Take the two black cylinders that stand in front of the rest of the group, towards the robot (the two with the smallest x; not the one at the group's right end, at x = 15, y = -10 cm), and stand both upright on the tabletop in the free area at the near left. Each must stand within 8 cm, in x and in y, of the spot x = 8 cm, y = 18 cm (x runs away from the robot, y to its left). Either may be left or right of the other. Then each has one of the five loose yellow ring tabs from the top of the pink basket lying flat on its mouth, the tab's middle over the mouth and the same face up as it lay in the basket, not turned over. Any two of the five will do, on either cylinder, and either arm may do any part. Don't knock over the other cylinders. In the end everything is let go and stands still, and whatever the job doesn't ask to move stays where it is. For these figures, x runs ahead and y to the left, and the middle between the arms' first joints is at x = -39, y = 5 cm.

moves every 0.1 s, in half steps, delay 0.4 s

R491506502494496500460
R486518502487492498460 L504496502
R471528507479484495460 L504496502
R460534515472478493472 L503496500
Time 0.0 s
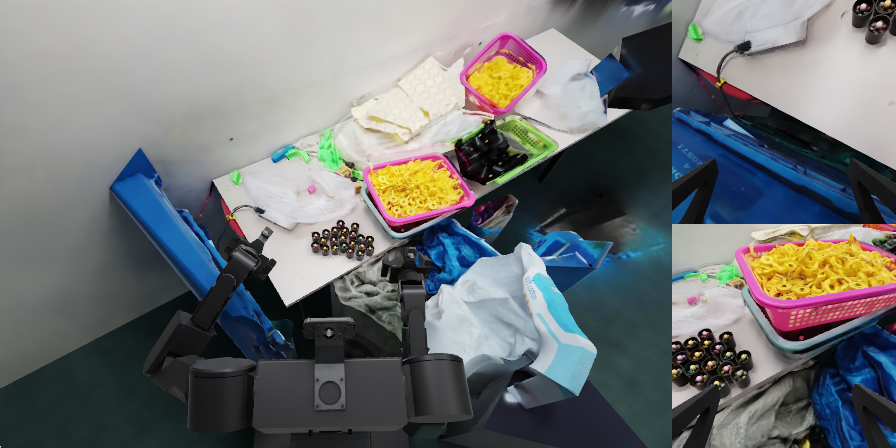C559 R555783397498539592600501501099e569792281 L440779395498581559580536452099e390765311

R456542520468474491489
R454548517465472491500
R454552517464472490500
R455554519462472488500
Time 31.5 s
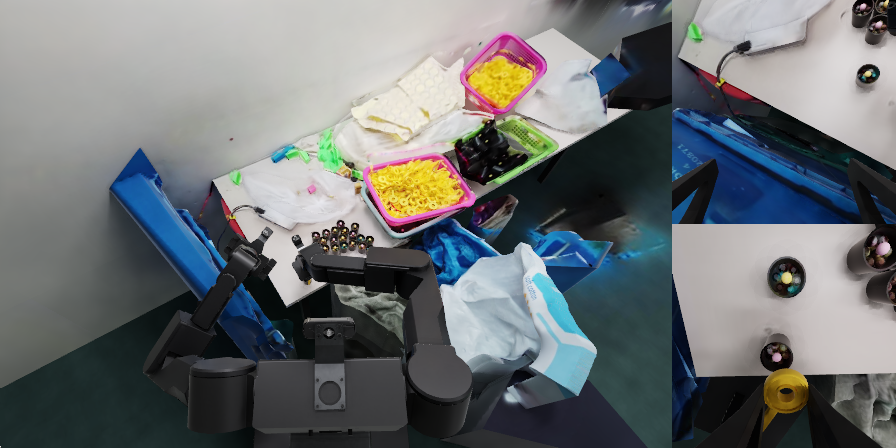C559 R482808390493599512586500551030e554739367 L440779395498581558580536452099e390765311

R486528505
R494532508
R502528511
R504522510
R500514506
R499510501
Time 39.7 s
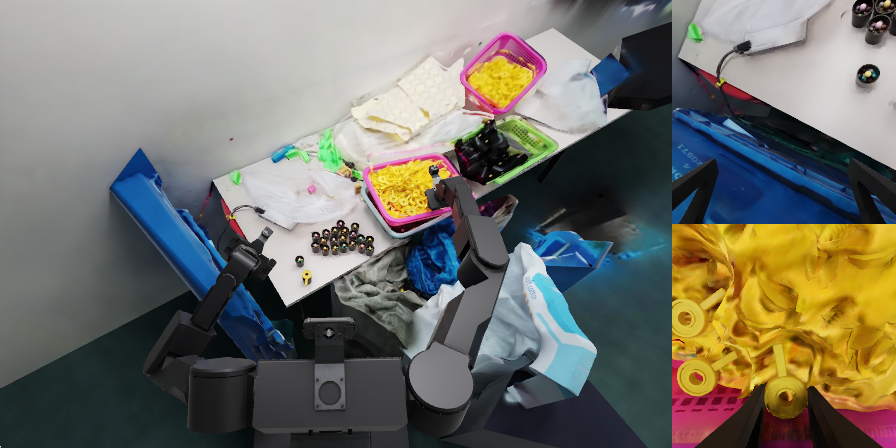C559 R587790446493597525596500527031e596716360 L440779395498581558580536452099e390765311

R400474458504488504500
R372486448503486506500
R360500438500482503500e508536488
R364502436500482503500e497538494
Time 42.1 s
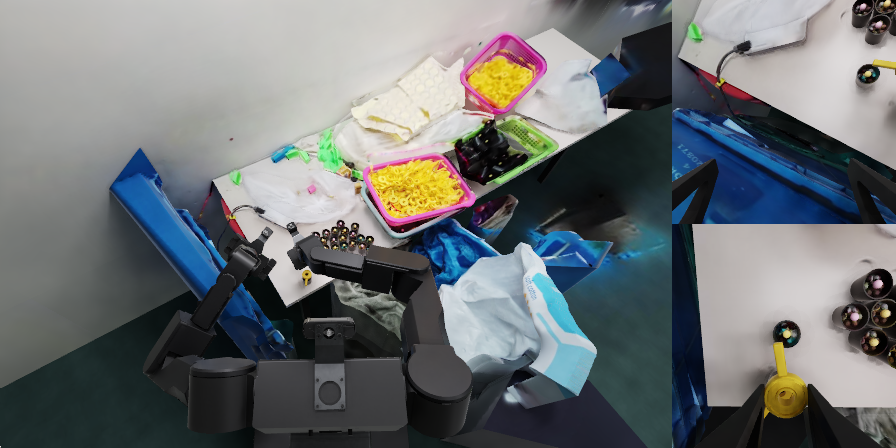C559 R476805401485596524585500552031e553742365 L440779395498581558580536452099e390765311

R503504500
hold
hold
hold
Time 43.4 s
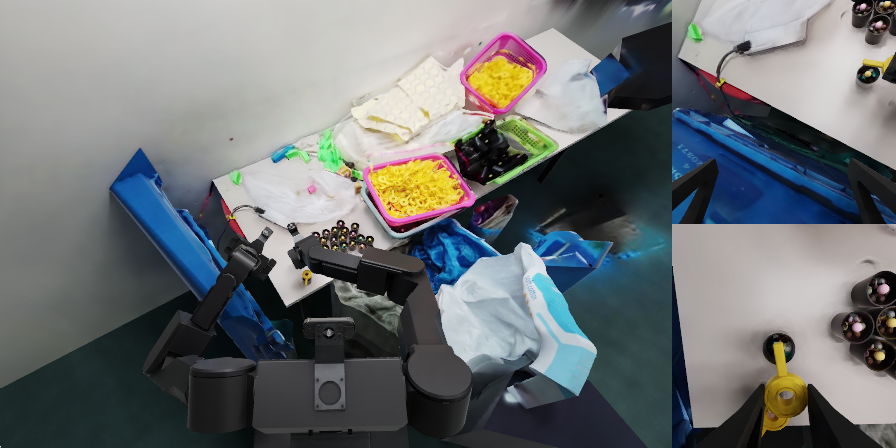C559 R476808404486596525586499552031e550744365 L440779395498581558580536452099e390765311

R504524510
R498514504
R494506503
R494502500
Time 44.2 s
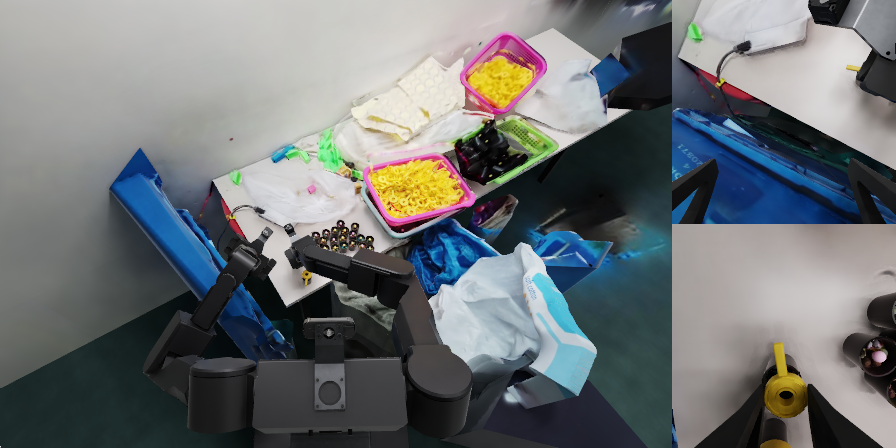C559 R473815407487596525586499551031e545745364 L440779395498581558580536452099e390765311

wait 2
R499498501499500501535
R500498500499500501535
R500496503500500500523
R500496503500500500505
R503476503
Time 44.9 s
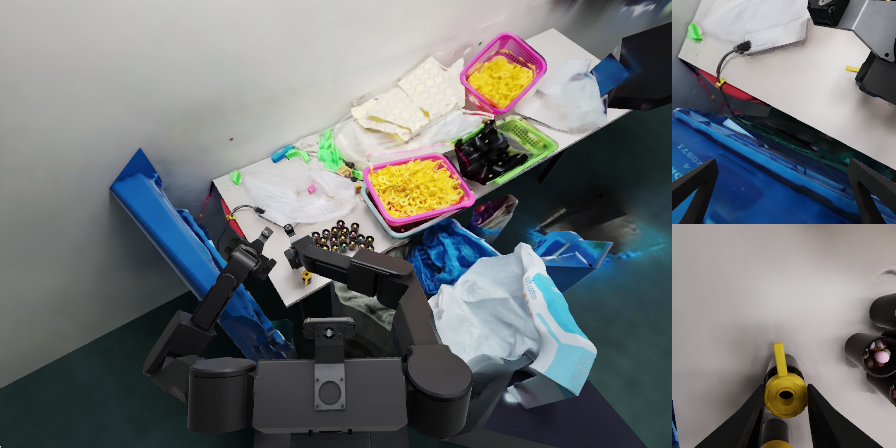C559 R473815406486596524585500552051e545745364 L440779395498581558580536452099e390765311

R504456504
R518426500
R533400500506496503500
R558414502506498503500
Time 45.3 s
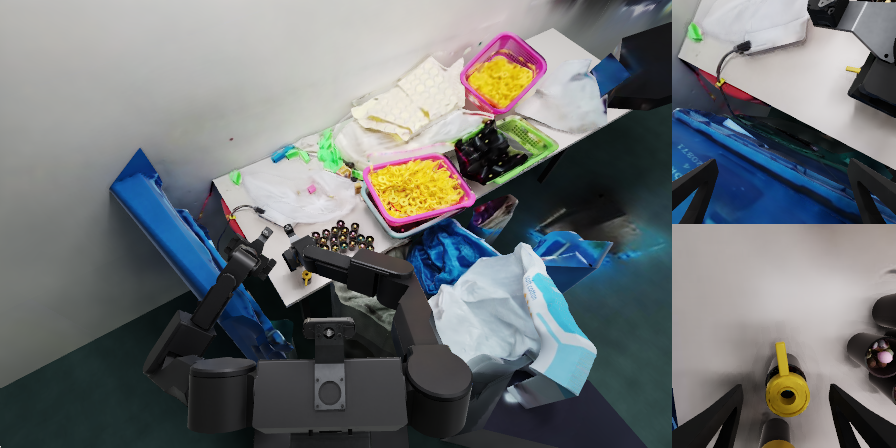C559 R473815405487597522586500551064e546744364 L440779395498581558580536452099e390765311

R567442493
R539470489
R513484494
R504488502
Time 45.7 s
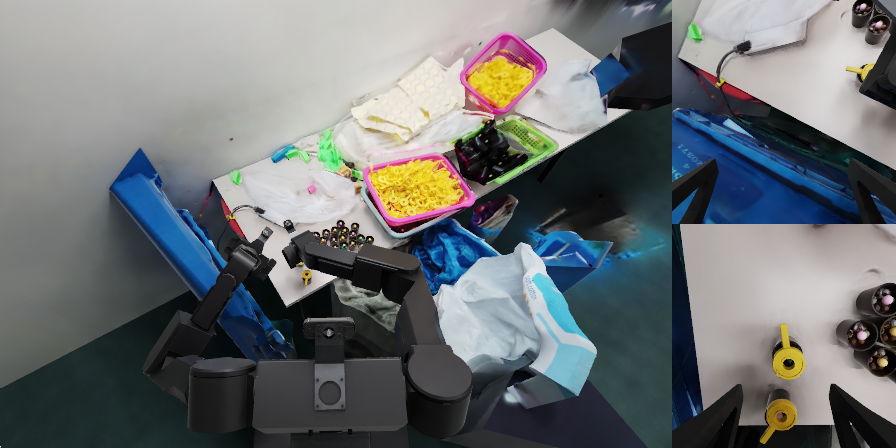C559 R477802405486596523586500551064e551741366 L440779395498581558580536452099e390765311

R504488502
R506490503
R504490502
R507492505
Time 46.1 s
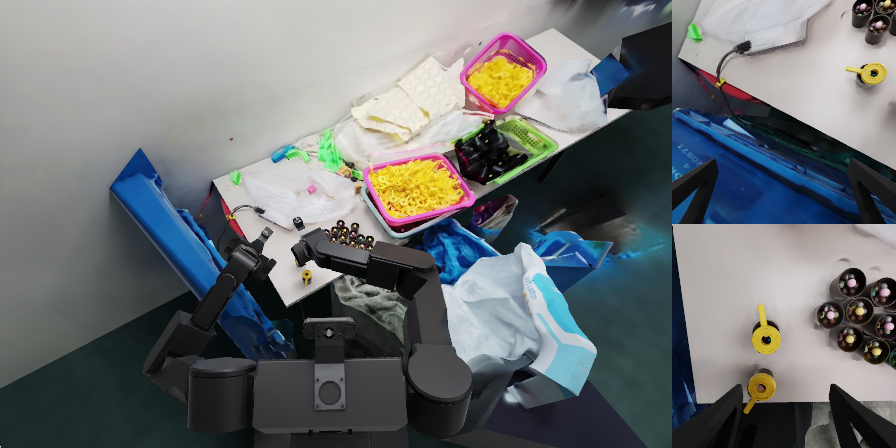C559 R481799403486596522586501551064e558739366 L440779395498581558580536452099e390765311

R510496505
R508500503
R506500500
hold
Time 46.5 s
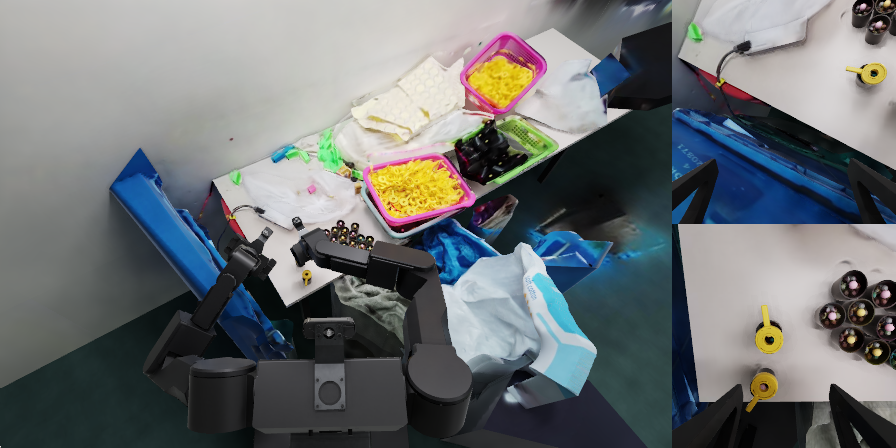C559 R481798403485596523585501552064e558739367 L440779395498581558580536452099e390765311

hold
hold
hold
hold
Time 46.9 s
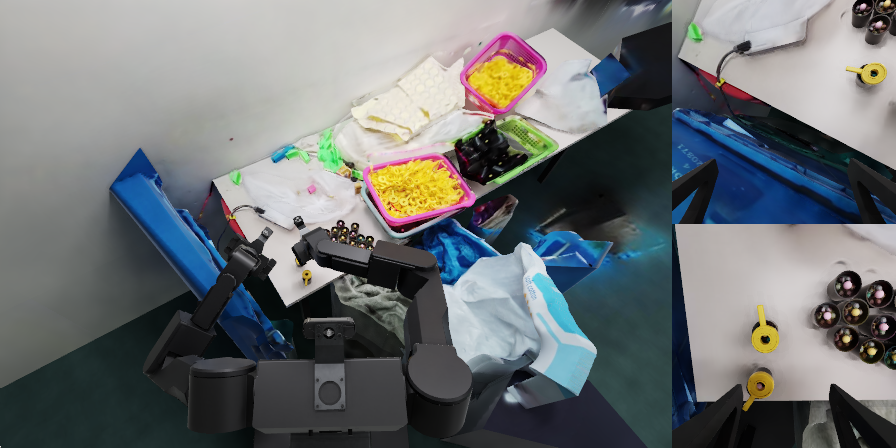C559 R482798403485596523585501552064e559738367 L440779395498581558580536452099e390765311

hold
hold
hold
hold
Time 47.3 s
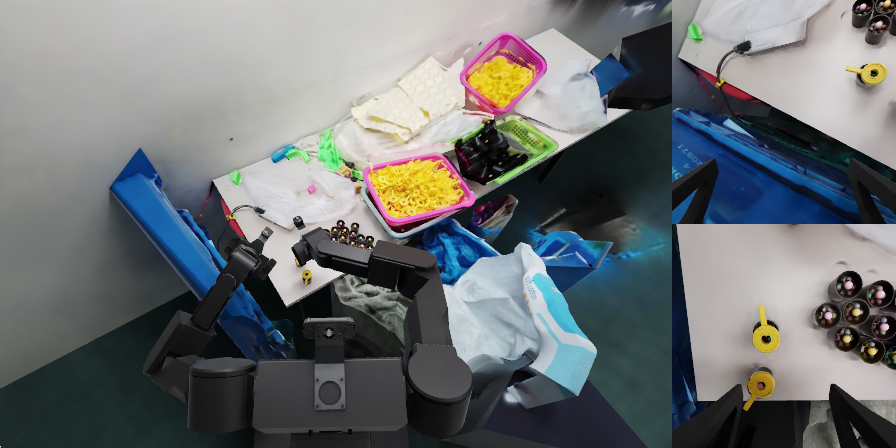C559 R482798403485596523585501552064e559738367 L440779395498581558580536452099e390765311

hold
hold
hold
hold
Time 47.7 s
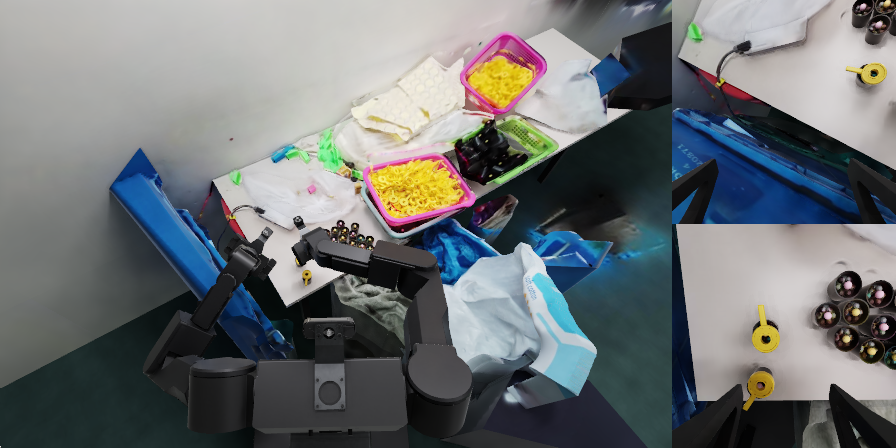C559 R482798403485596523585501552064e559738367 L440779395498581558580536452099e390765311

hold
hold
hold
hold
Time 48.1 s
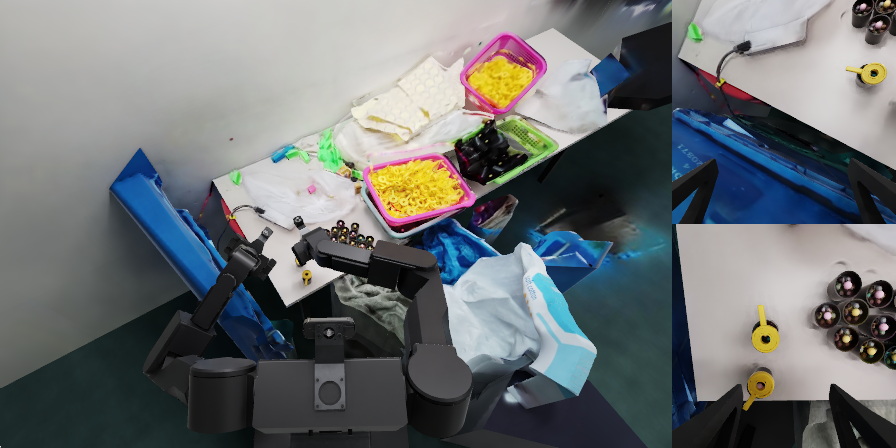C559 R482798403485596523585501552064e559738367 L440779395498581558580536452099e390765311

done
